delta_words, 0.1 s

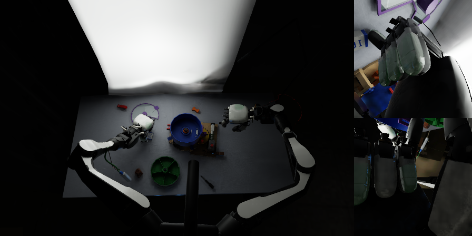R 264 1061 441, -34 74 -58, 93 20 -30, 34, tips 43 100 66, 49 44 74, 19 76 -1, 32 72 -13, 47 73 -29. L -166 1194 460, 33 93 -14, 38 1 93, 44, tips 11 -112 68, 20 -48 72, 9 -76 -4, 27 -74 -14, 44 -77 -30. Camera 1209, 0 91 42, 100 0 0

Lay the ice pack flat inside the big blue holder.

R right 0 open 6t500499500i500500500 L right 1 up 5 away 1 tipaway 1 cw 1 tipleft 1 close 17t500500500i500500500l500500500
